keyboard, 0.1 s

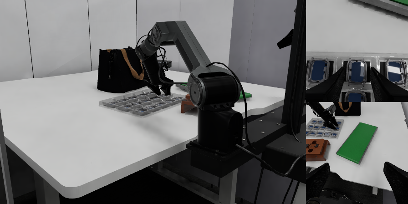R 487 67 1069, -69 57 45, 55 1 83, 100. L 45 283 1159, 33 87 37, 77 -1 -64, 45. Camera 302, 0 27 96, 100 0 0

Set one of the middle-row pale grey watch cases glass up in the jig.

L> d1
